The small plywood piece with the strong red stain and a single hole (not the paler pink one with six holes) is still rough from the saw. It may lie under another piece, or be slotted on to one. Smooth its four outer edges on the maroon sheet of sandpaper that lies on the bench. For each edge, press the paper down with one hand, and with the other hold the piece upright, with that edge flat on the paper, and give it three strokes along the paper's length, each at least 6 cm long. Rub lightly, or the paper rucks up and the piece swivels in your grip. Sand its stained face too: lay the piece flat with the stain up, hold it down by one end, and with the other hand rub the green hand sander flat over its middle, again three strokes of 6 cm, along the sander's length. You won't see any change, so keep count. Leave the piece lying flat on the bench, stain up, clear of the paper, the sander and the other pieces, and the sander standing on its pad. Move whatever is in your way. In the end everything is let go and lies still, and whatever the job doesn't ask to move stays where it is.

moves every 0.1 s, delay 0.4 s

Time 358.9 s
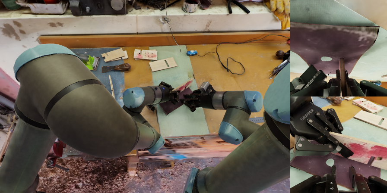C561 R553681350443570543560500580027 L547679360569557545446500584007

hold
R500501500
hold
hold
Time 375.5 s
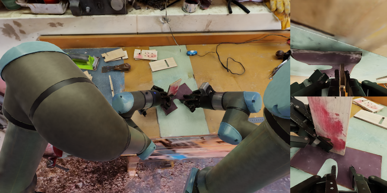C561 R553683350443570543560500580028 L538679354569558544446500584010

L515495509
L529495519
L538498524
L535502522
L521504512
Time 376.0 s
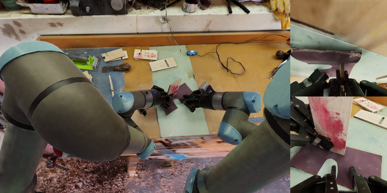C561 R553683350443570543560500580028 L538678354569558544446500584007

L510505506
L500506499
L500507499
L500504499
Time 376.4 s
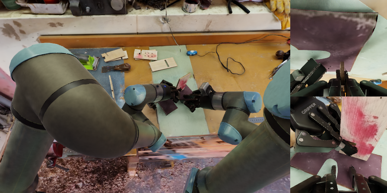C561 R553683350443570543560500580028 L550677362569558544446500584007

L501503500
L501502500
hold
L500502499
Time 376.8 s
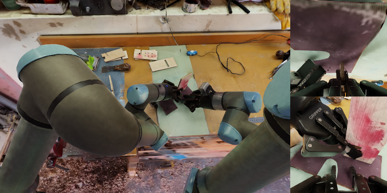C561 R553683350443570543560500580028 L551679363569558544446500584007

L500502499
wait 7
L500501499
hold
L495501496
L490500492
L485501489
L484501490
L484501491
L484501491
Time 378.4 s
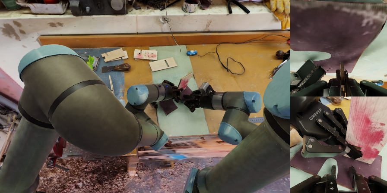C561 R553683350443570543560500580028 L550679362569557544446500584007

L484501491
L484501491
L484501491
L484501491
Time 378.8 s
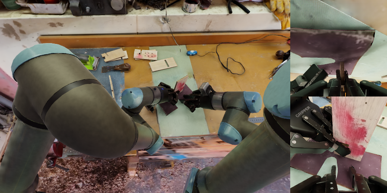C561 R553683350443570543560500580028 L546679359569557544446500584007

L484501491
L484501491
L484501491
L484501491
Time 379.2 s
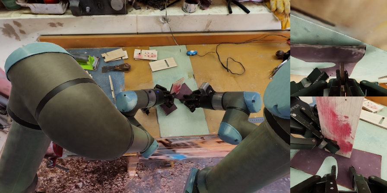C561 R553683350443570543560500580028 L541679355569557544446500584007

L489498494
L494496497
L517496513
L538496526
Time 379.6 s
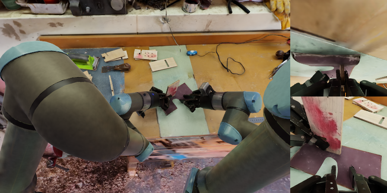C561 R553683350443570543560500580028 L535679352569557544446500584007

L551497534
L548499530
L528502519
L513504508
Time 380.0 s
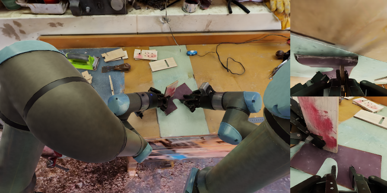C561 R553683350443570543560500580028 L537678353569558544446500584007

L494504497
L490501494
L485501491
L484501491
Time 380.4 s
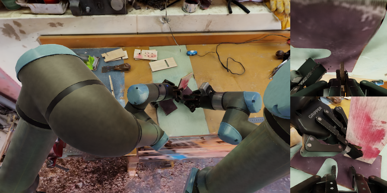C561 R553683350443570543560500580028 L551678363569558544446500584007

L484501491
L484501491
L484501490
L484501490
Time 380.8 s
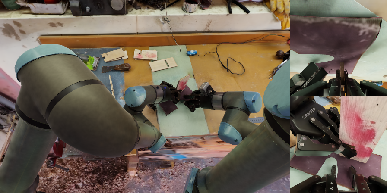C561 R553683350443570543560500580028 L548679360569557544446500584007

L484501491
L484501491
L483501491
L484501491
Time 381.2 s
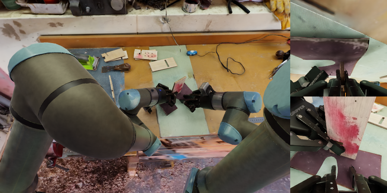C561 R553683350443570543560500580028 L543679357569557544446500584007

L484501491
L484501491
L489501494
L494501497
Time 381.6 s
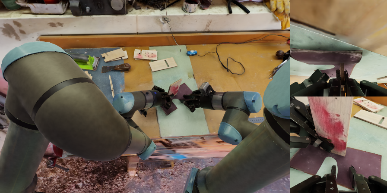C561 R553683350443570543560500580028 L538679354569557544446500584007

hold
hold
hold
hold
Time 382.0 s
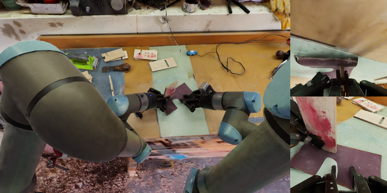C561 R553683350443570543560500580028 L534679351569557544446500584007

L499498500
L499495500
L518495513
L538496526
L551497535
L547499531
L529501519
L513504508
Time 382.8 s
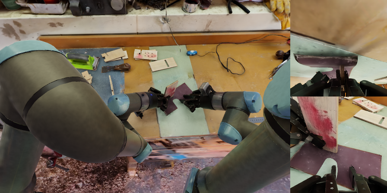C561 R553683350443570543560500580028 L537678353569558544446500584007

L495504496
L490501493
L485501490
L485501491
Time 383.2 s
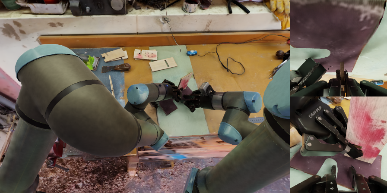C561 R553683350443570543560500580028 L551678363569558544446500584007

L484501491
L484501491
L484501491
L484501491
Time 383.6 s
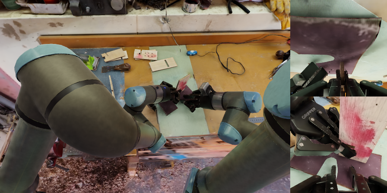C561 R553683350443570543560500580028 L548679360569557544446500584007

L484501491
L484501491
L484501491
L484501491
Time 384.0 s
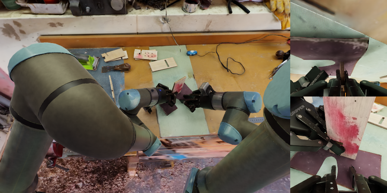C561 R553683350443570543560500580028 L543679357569557544446500584007

L484501490
L484501491
L489496494
L494491498
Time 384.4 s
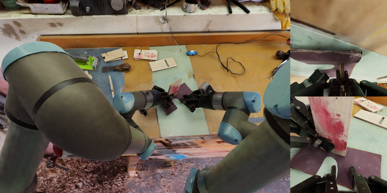C561 R553683350443570543560500580028 L538679354569557544446500584007

L498485500496500506493
L499481501493500511493
L501480502487500521493
L502485501489500518493
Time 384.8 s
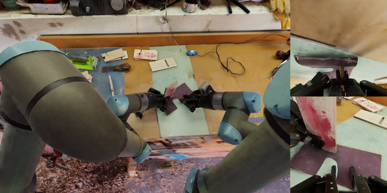C561 R553683350443570543560500580028 L534679351569558544446500584007

L503484502486500523493
L501490500490500516493
L505487503485500523493
L502493501488500519493
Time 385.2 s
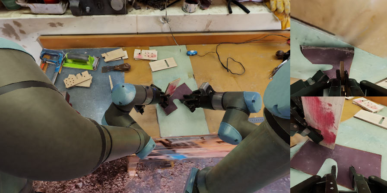C561 R553683350443570543560500580028 L533674351558573536446501584007

L505489504483500527493
L501492501487500521493
L507492505482500527493
L504498502486500520493
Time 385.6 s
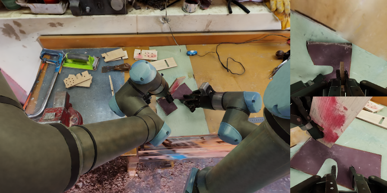C561 R553683350443570543560500580028 L534672351536590523446500584007

L509496506482500527493
L503498502487500520493
L510499507482500528493
L510503506479500531493
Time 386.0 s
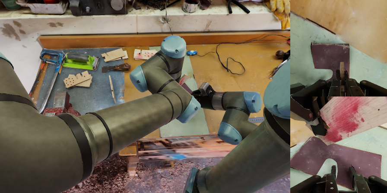C561 R553683350443570543560500580028 L535670352506600504446500584007

L515506509480500530493
L510508506485500523493
L505506503493500511493
L503503502497500504493
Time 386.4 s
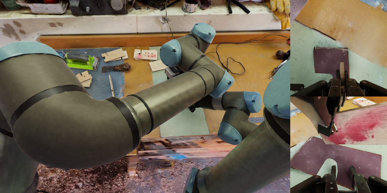C561 R553683350443570543560500580028 L537669354475595483445500584007

hold
L501497501
L500498501
L500498501
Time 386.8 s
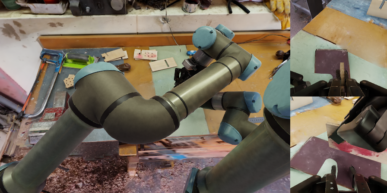C561 R553683350443570543560500580028 L540672355452582468445500584007

L500498501
hold
hold
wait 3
L500503500
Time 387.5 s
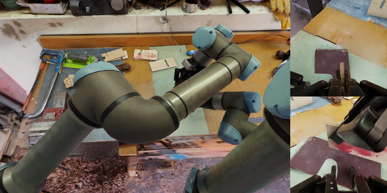C561 R553683350443570543560500580028 L540672356452582468445501584007

L500506500
L500509500
L500509500
L500507500500500501514
L499505500500500501506
L499504499500500501506
L500503499
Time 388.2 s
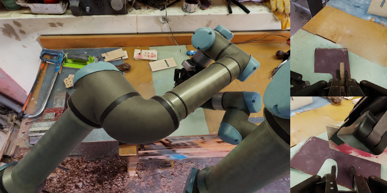C561 R553683350443570543560500580028 L540673356453582468445501584007

L501502500502500497500
L502502500504500494500
L503502501509500486500
L504503502513500481500
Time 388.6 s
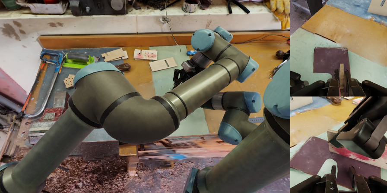C561 R553683350443570543560500580028 L540674356452582468445500584013

L504504503518500472500
L506504504521500468500
L506504504524500464500
L507503505524500464500
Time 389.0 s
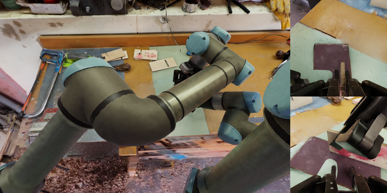C561 R553683350443570543560500580028 L541675356461589474445500584013

L505504504524500464500
L506503505524501464500
L506504504524500464500
L506503504523500464500
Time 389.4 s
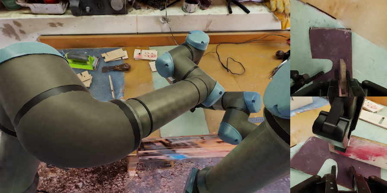C561 R553683350443570543560500580028 L544677358501600500445500584013

L504506502520500469500
L502506501517500474500
L501505501512500483500
L500505501507500488500
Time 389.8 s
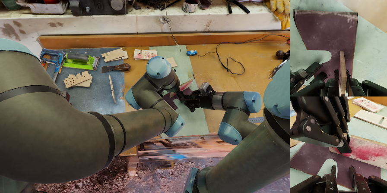C561 R553683350443570543560500580028 L546677359545585529446500584013

L500504500503500495500
L499504500
L500502499
L500502499
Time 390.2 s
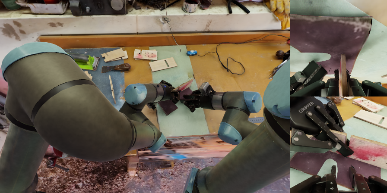C561 R553683350443570543560500580028 L547678360567560543446500584013

L500502499500500500487
L500502499500500500487
L500502499500500500488
L500502499499500501493
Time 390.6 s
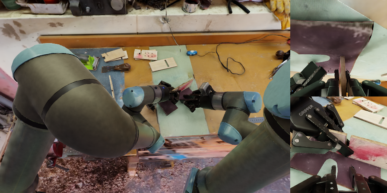C561 R553683350443570543560500580028 L547678360569557545446500584013

L500503499499500501493
L500504499500500501493
L500503500
L500503499
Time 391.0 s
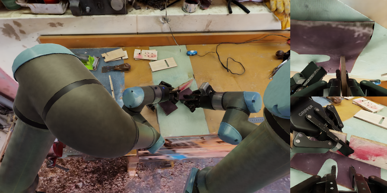C561 R553683350443570543560500580028 L547678360569557545446500584007

L500503499
L500503499
L500503499
L500503499
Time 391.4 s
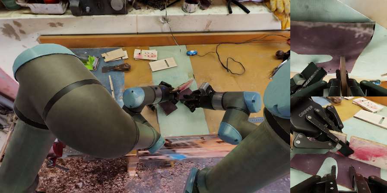C561 R553683350443570543560500580028 L547678360569557545446500584007

L500503499
L500503499
L500503499
L500503499
L500503499
L500503499
L500503499
L500501499
L500500499
L495500496
L490500493
L485500490
L484501491
L484501491
L484501491
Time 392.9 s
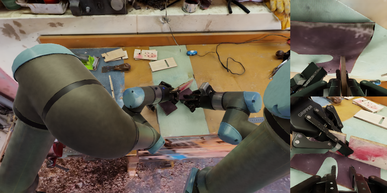C561 R553683350443570543560500580028 L547678360569557545446500584007

L484501491
L484501491
L485501492
L484501491
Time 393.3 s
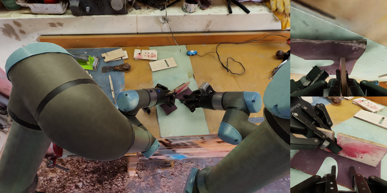C561 R553683350443570543560500580028 L542678356569557545446500584007

L484501492
L484501491
L484500491
L484500491
